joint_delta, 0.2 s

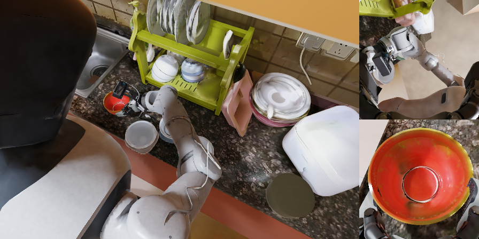R joints -33 -85 23 -65 -48 -51 25, 363 204 46, -21 86 -47, 97 24 0, 107. L joints 91 -34 -120 -112 -45 15 -67, 384 272 343, 46 -86 -21, -18 -32 93, 120. Camera 10 -297 850, 44 25 -86, 50 -87 0

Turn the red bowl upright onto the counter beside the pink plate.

R502500489512489499481460 L500500500500500500500501
